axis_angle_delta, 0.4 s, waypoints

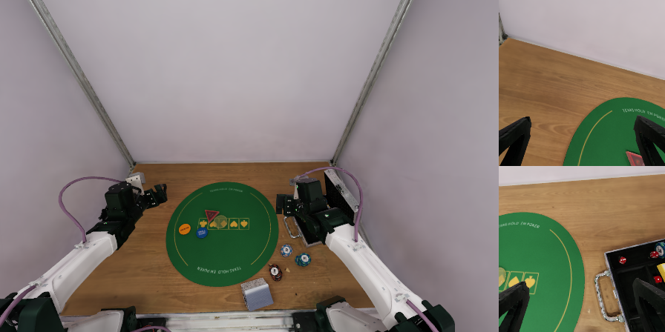R 343 -221 211, 73 12 -67, 5 -99 -12, 88. L 406 296 202, 90 -4 -43, 9 -96 27, 88. Camera -64 -50 817, 69 -3 -72, -3 -100 1

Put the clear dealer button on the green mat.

right position: 2.1 13.9 -6.2; rotation: -0.40 0.54 0.74 27.5; gripper: 8.4
